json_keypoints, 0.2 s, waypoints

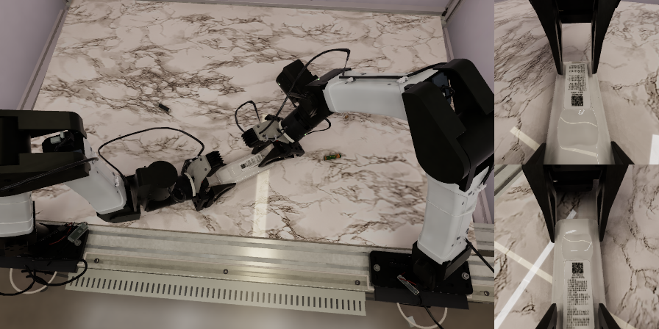R 223 -59 35, -37 62 -69, 87 50 -1, 34. L 180 16 12, 48 -80 -37, -86 -51 0, 51. Camera -104 -57 716, 41 4 -91, 8 -100 0
{"right": {"points": [267.8, -133.5, 117.2, 199.8, -72.1, 35.1, 246.8, -45.0, 34.4]}, "left": {"points": [122.7, 112.0, 56.1, 149.3, -2.0, 11.8, 210.3, 34.3, 11.9]}}

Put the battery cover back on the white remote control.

{"right": {"points": [268.3, -134.4, 121.5, 199.9, -72.2, 40.2, 247.4, -44.6, 39.8]}, "left": {"points": [120.5, 110.3, 57.3, 162.1, 5.8, 13.0, 188.4, 20.7, 12.8]}}
